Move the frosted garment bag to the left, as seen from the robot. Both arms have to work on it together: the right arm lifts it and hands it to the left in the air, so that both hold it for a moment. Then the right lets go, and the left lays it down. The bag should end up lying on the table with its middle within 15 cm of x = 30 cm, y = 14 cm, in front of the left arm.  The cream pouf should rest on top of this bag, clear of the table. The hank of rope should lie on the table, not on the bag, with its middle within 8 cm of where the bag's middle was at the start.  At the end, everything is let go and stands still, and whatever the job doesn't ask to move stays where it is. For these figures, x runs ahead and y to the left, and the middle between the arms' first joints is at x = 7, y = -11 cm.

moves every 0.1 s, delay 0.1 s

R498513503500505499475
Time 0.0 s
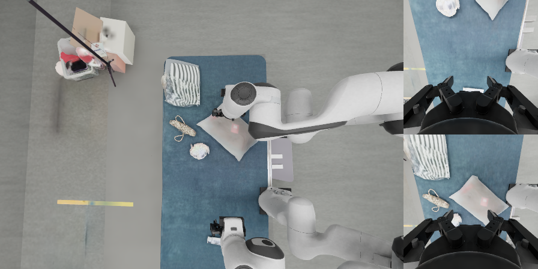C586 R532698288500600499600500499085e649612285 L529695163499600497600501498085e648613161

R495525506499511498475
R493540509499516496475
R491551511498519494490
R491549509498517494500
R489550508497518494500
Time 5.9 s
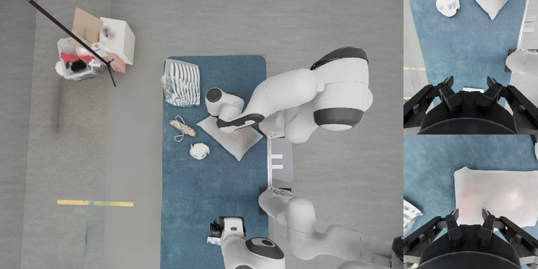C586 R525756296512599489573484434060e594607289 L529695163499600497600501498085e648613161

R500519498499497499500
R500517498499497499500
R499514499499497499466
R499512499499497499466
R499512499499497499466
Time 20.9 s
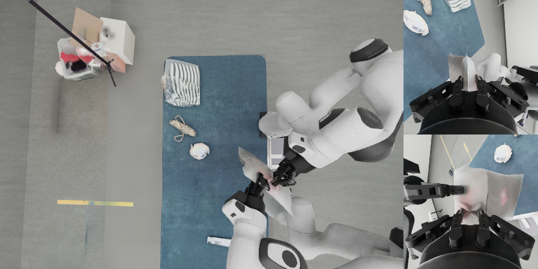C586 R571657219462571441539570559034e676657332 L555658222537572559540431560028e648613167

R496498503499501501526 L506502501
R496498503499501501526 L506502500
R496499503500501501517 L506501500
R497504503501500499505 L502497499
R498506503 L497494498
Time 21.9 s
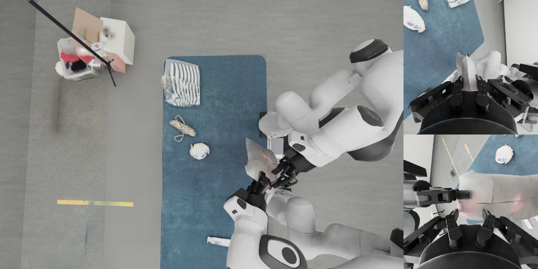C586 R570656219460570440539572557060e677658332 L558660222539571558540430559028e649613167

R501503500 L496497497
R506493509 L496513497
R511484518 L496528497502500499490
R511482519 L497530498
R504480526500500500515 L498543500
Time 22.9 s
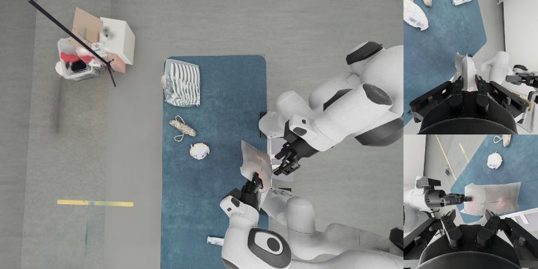C586 R570652235466575443542566562075e677661332 L556676219540570560538428558028e646612167

R472508528505498496500 L490549493505501497490
R475506521504498496500 L491541494504501497490
R470508520504498495500 L486536485504501497490
R467510521506498494500 L482531478504501497490
R462511525507498493500 L478530470504501497490
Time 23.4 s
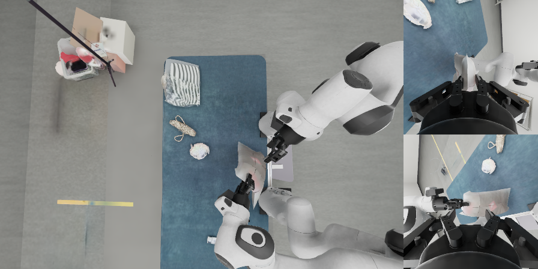C586 R562657245470579446543562566075e676658332 L552687215540566564536425555028e639610167

R467506520506499494500 L483527473502502497490
R466506521505499494500 L482529472501503497490
R464507523506499494500 L482532473501504497490
R461510528507498493500 L480535470500504497490
R467507522506499494500 L484532476500504497490
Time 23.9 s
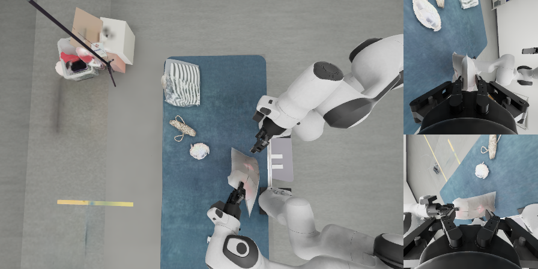C586 R552662255477583450546555570075e672648330 L545694204540562567534422552028e628606166

R465508523506499494500 L484536477500504497490
R463509524506499494500 L485539477500505498490
R460511528507498493500 L485543475499505498490
R465508523506499494500 L489538480499505498490
R463508524506499494500 L489541479499505498490
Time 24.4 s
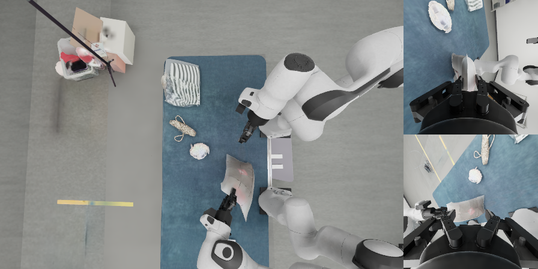C586 R543668264484587454548548574075e665638329 L537703194540560569532420551027e614605163

R461509525507498494500 L489545478499506498490
R458512528508498494500 L489550475499506499490
R464509522507498494500 L493544480499506499490
R462510522507498494500 L492545479499506498490
R461510523507498494500 L491546478499506498490
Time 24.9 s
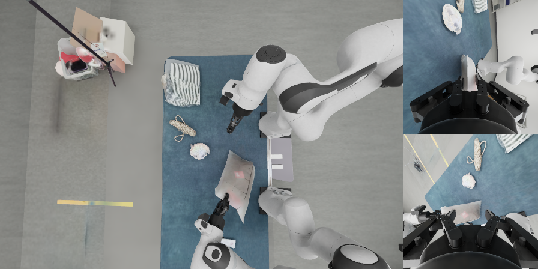C586 R534673274490591459549540577075e656628326 L532714186540559570531419550027e601606159

R457512525507497493500 L489549476499506499490
R463509519506498494500 L492542481499506499490
R461510520507498494500 L492543480499507498490
R459510521508497494500 L491544479499507498490
R456512525508497494500 L488546476499506499490
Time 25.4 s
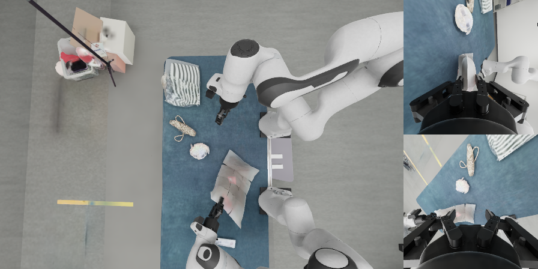C586 R524679284498593464550532580075e645619322 L526725177541559570531419550027e587609155

R461509520507497495500 L492539482500506498490
R460510521507497495500 L492541480500506498490
R458511522508497494500 L491543479500506498490
R455513526509497494500 L488545476499506499490
R460510520508498495500 L491539481499506499490
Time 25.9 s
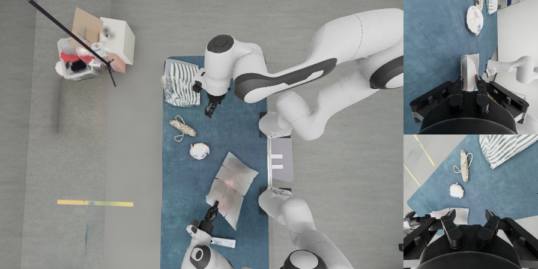C586 R514684294505595469550525583075e631613318 L520736169541558571530418549027e575615151

R459511521508498494500 L492536483499506499490
R457512521508497494500 L494533485499507499490
R454513523508497494500 L494532484499507499490
R459510517506498495500 L497527488499507499490
R457510517507498495500 L497526488500506499490
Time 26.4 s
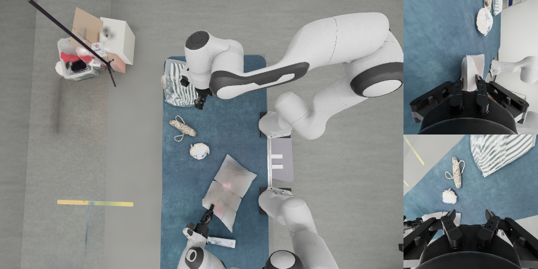C586 R505690305512596476549516586075e615608309 L515744161541558570530418549027e566621147

R455511518508498494500 L497524489500506499490
R452513521508497494500 L497524488500506499490
R457511518508498495500 L499520491500507499490
R457512517509497495500 L498520490500507499490
R460512514509497496500 L498520490500507499490
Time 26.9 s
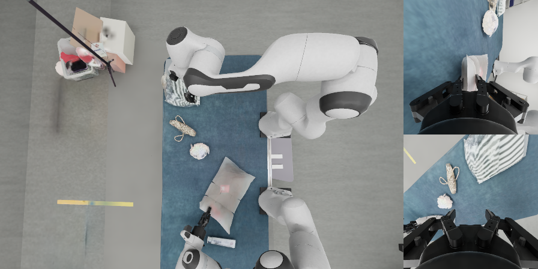C586 R496694313519596480549509587075e597608294 L512749156541558570530419550027e561625144

R462511513508497496500 L498520490500506499490
R466511513507498497500 L499519491501506499490
R472508508505498498500 L502517495501506499490
R477506501504499499500 L502517496500507499490
R481503495 L503516497500507499490
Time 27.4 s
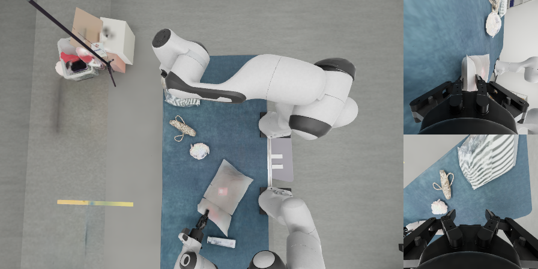C586 R489697320523596486548501588075e583611283 L509752151541558571530419550027e558628142

R483502492 L502516497500507499490
R484501491 L502516497500506499490
R484502491 L502516496500506499490
R487503493 L503516496500506499490
R490504497 L503516497501507499490
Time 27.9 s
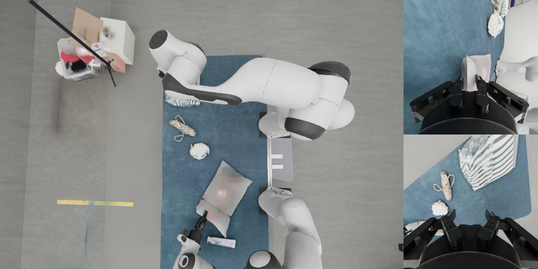C586 R486697318523596487547501588075e581612281 L507753149541558570530419550027e556631140

R494503500 L505514500501507499533
R498501502 L506513502501507499533
R500499502 L507512504500506499533
R502498500 L507512505500506499523
R502497499 L508512505500506499510
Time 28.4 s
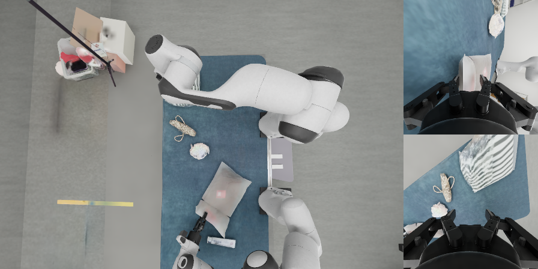C586 R485698318523597489547499588075e578614280 L506754147541558570530418549060e555632139

R502497498 L508512505500506499500
R502498498 L507511506500506499500
R502498498 L504508506500504499500
R502498498 L501505505
R502498498 L500502503
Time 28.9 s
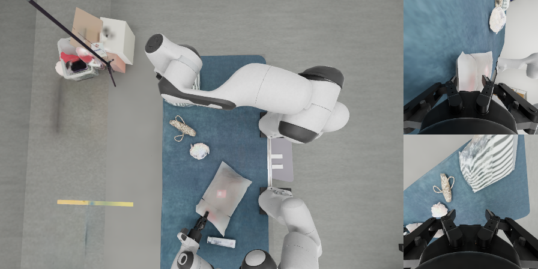C586 R485698318523597489547499588075e578614280 L508757148545557569531418547060e554634139

R502498498
R502498498
R502499498
R502500498
R502501498
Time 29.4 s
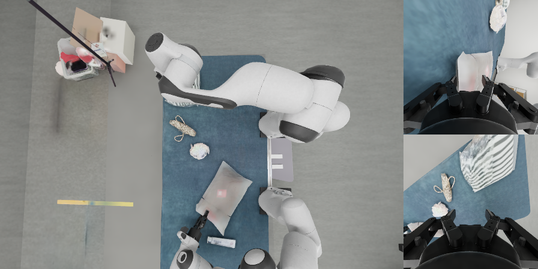C586 R485697318523597488547500588075e579613280 L508757149546557568532418547060e553634140

R502502499
R501502499
R501502499
hold
hold
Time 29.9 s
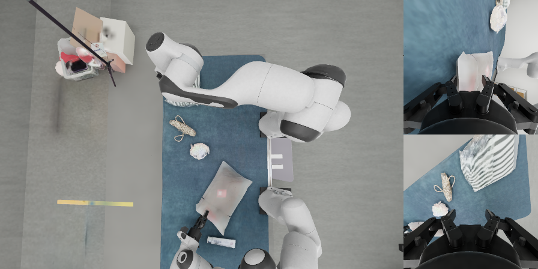C586 R485697318523596487547500588075e579613280 L508757149546557568532418548060e553634140

L500498499
L500498500
L500498500
hold
hold
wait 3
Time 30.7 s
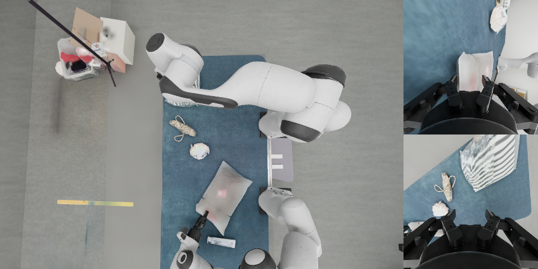C586 R485697317523597487547501588075e579613280 L508757148545558568532418548060e554634140

hold
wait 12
L493494490
L486489479
L481477471499500501500
L477468466498501502500
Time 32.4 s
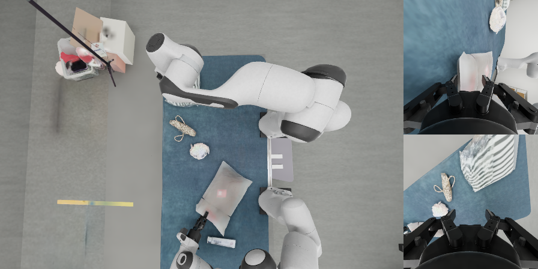C586 R485697318523597488547500588075e579613280 L506754146545558568532418548060e555632140

L485452479494502505500
L494439494490503507500
L501444514489504507480
L506454530488504508480
L509468540488504508482
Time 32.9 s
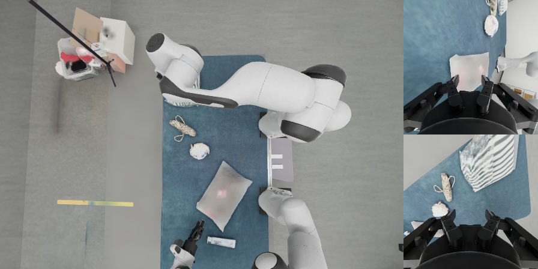C586 R485697318523597488547500588075e579613280 L501735144541566562540425553042e563624144

L508486532490503506500
L507496533491503505500
L504501533491502505500
L501503537490502506500
L500502530492502505500
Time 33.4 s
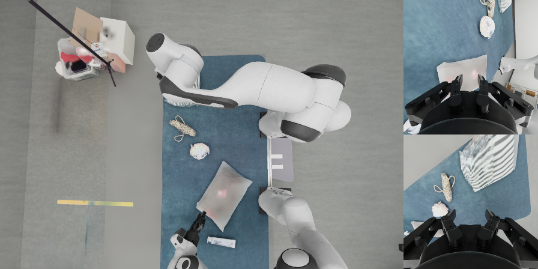C586 R485697318523597488547500588075e579613280 L503730160538575554547434559039e574615152

L500500533492502505500
L499498535492501506500
L498498539491501507500
L498498532492501506500
L498498534492501506500
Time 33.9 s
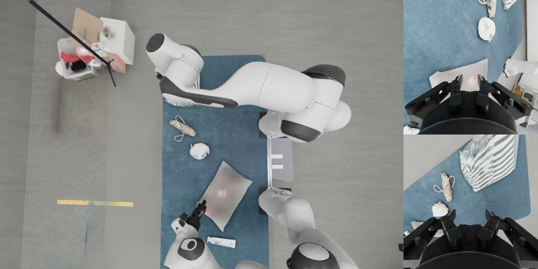C586 R485697318523597488547500588075e579613280 L503729175534582546553443562039e580611158

L497498535492501506500
L496499539491501507500
L497499532492501506500
L497500534492501506500
L497501534491501507500
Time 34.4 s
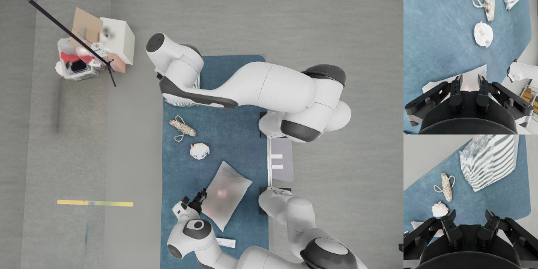C586 R485697318523597488547500588075e579613280 L502728190529588539558452565039e585609162

L496501537490501507500
L496501530492501506500
L496501533491502507500
L495503534491502507500
L494504538490502508500
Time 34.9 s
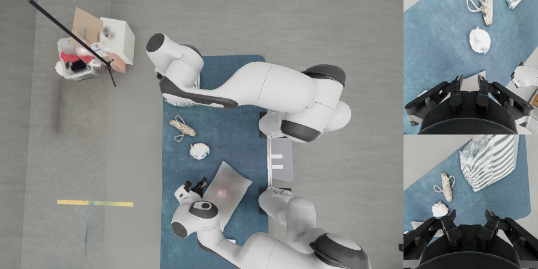C586 R485697318523597488547500588075e579613280 L502729204523593530563463568039e588609166

L495503532492501507500
L494504534491502507500
L493506535491502508500
L492508540490502509500
L492508534492501507500
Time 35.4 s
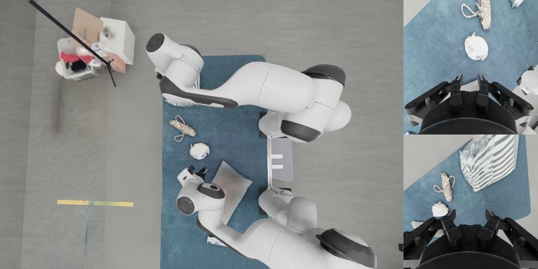C586 R485697318523597488547500588075e579613280 L502729218515597518568476570039e589609170

L492511537492502507500
L489514537492502506500
L487516538492501506500
L486515539493501506500
L485513531495501504500
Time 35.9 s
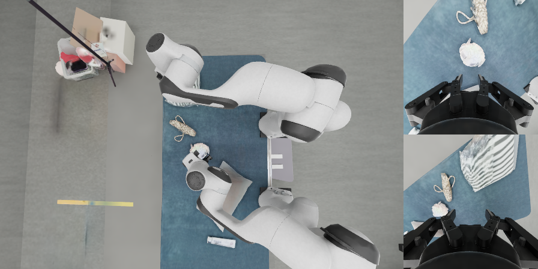C586 R485697318523597488547500588075e579613280 L503731231507600508571490569039e588609173

L484512526496501503500
L484511522497500503500
L483511520497500503500
L485510520497500503500
L486510520498500502500
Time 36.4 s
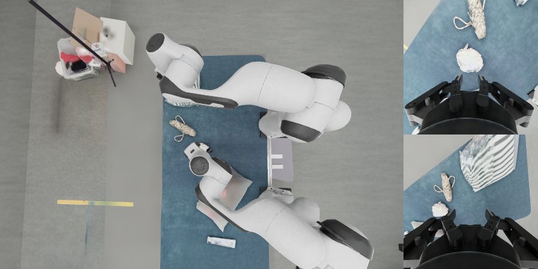C586 R485697318523597488547500588075e579613280 L502732237503600503573496569039e585611176

L486510519498500502500
L486510518
L486510518498500502500
L487509516
L487509513
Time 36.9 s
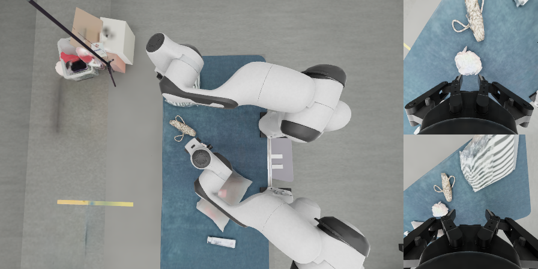C586 R485697318523597488547500588075e579613280 L502733241501600500573499568039e584611178

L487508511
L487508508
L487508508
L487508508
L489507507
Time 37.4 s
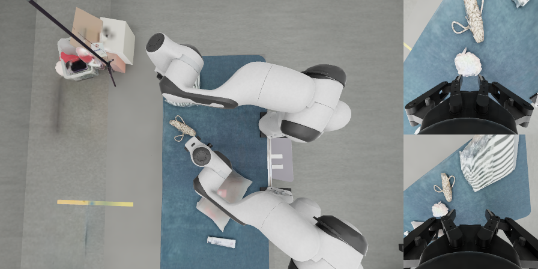C586 R485697318523597488547500588075e579613280 L501734242500600500573500568039e582612179

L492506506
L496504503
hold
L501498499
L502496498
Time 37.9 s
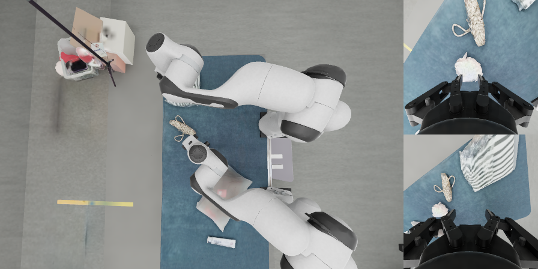C586 R485697318523597488547500588075e579613280 L498736244501600500573500568039e579614180

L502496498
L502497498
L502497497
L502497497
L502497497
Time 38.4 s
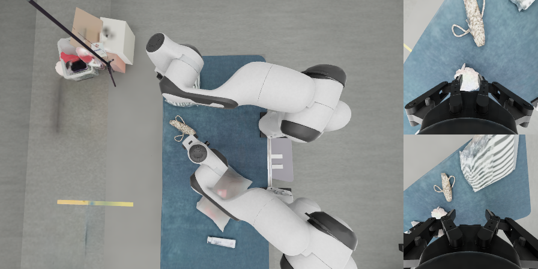C586 R485697318523597488547500588075e579613280 L498736244500600500573500568039e579614180

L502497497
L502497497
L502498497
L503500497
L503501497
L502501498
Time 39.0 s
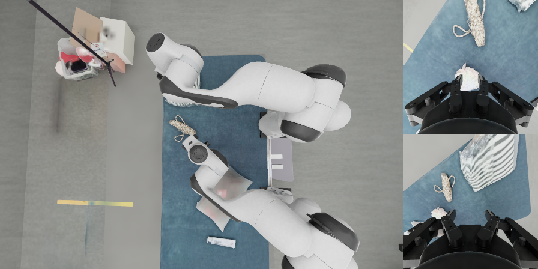C586 R485697318523597488547500588075e579613280 L498735243500600500573500569039e579614180

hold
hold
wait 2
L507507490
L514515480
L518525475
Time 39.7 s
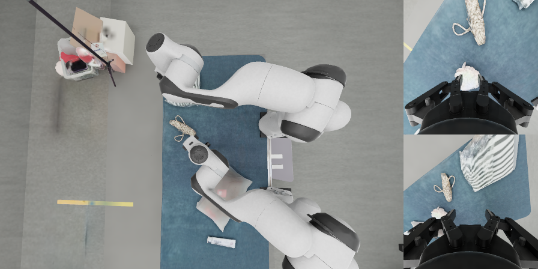C586 R485697318523597488547500588075e579613280 L500737242501600499573500569039e580613179

L518530475
L516529478
L510522485
L504518491
L499516496
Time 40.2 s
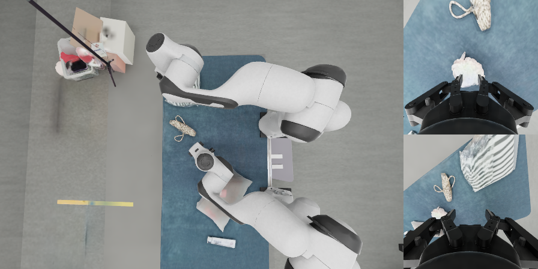C586 R485697318523597488547500588075e579613280 L507746234501600499572500570039e581613178

L496516499
L495516500
L494517501
L493518502
L493520503
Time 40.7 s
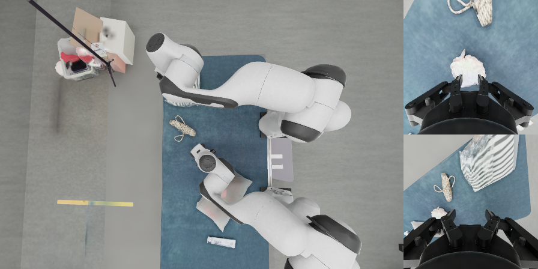C586 R485697318523597488547500588075e579613280 L507749233500600499572500569039e580613178

L493521503
L494521504
L494517504
L494514504
L493511504500500500460
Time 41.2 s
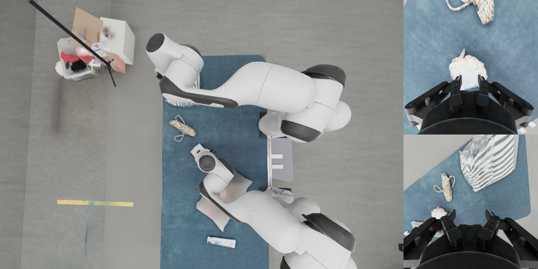C586 R485697318523597488547500588075e579613280 L507752233500600500573500568039e578614179

L493510504500500501460
L493509504500500501463
L494509505500500500479
L496507505500500500492
L496506505
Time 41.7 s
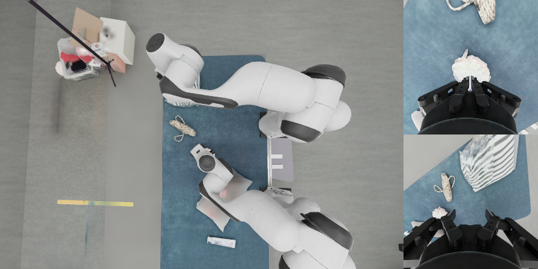C586 R485697318523597488547500588075e579613280 L506753233499600499573501568003e577615179

L498506503
L499505502
L499505502
L499505502
L499505502
L499505502
L500505502
L500505502
L500505502
L500505502
L500505502
L500505501
L500505501
L500505501
L500490501
L500475502
L500474501
L503461498
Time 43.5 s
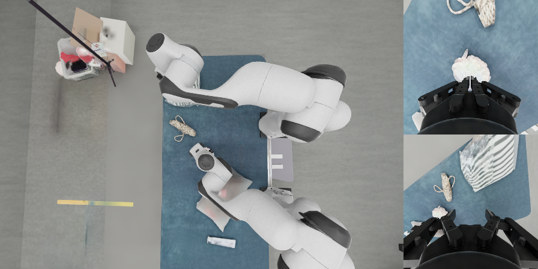C586 R485697318523597488547500588075e579613280 L504752234499600500573501568003e578614179

L507450494
L510441491
L512448492
L517456481502500497497
L523465470502500496497
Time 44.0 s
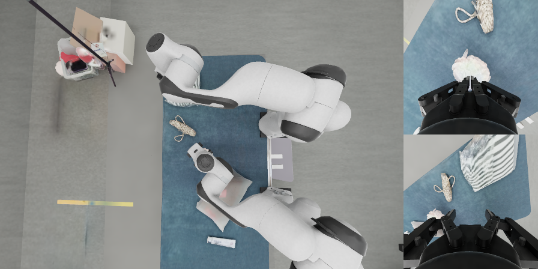C586 R485697318523597488547500588075e579613280 L503738232498600498572503569003e585611176

L527470459502501496497
L524477464502501497497
L526481461502500497497
L528486459502500497497
L531489454503501497497
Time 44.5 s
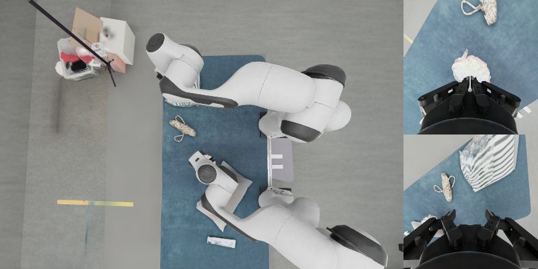C586 R485697318523597488547500588075e579613280 L507733221500600497572502569003e593608172

L527490462503501497497
L527489460503500498497
L528488459503500498497
L529489455503500498497
L527489463503501498497
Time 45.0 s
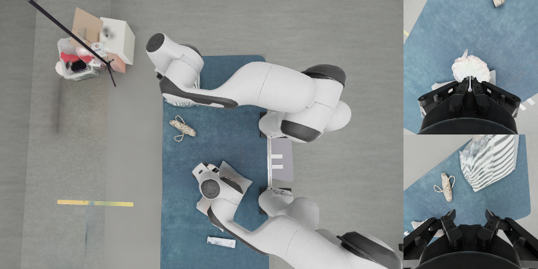C586 R485697318523597488547500588075e579613280 L512734206502600496573501569003e601606168

R496507494 L528489462503501498497
R493514489 L529489461504501498497
R489521483 L530489456504500498497
R489520486 L527490465504500498497
R485526482 L528490463504500499497
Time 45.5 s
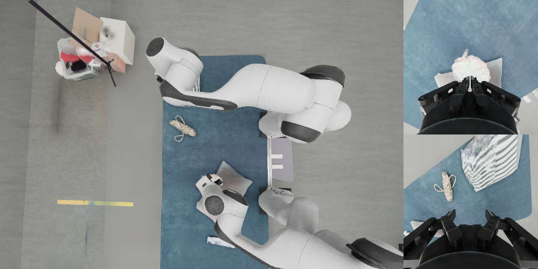C586 R485700314524596488546500589075e579614279 L517733191504600496573500569003e609605164

R482532480 L528490463504500499497
R478538477 L530491458503501498497
R481533483 L527491466503501499497
R480535483 L527494464503501499497
R478536482 L527497462
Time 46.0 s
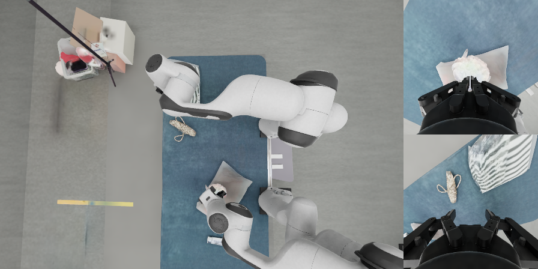C586 R481710306524596488545500589075e575616276 L522733178506600498572497569003e616605161

R476539479500503500500 L529500457
R480532485500503500500 L525499466
R479534485 L520506477501502500497
R477536483 L515514488
R474539479 L511521493
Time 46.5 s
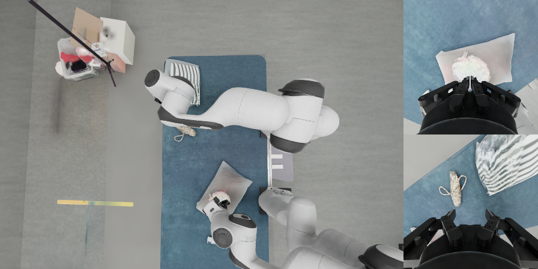C586 R477720298523596487546500589075e570620272 L528736168507600499571495570003e619605160

R473542476 L509522494
R473542477 L507520494
R474539481 L505516494
R476534485 L504512495
R480524493 L504508495
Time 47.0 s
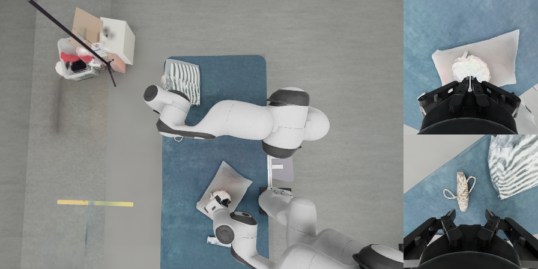C586 R472732288524596488546500589075e565625268 L529742168506600499572496570003e616605160

R481520495500503501500 L504505495
R482517495500503501500 L504504495
R483517494499503501500 L505504495
R484517493 L505504495
R484518494 L505504495
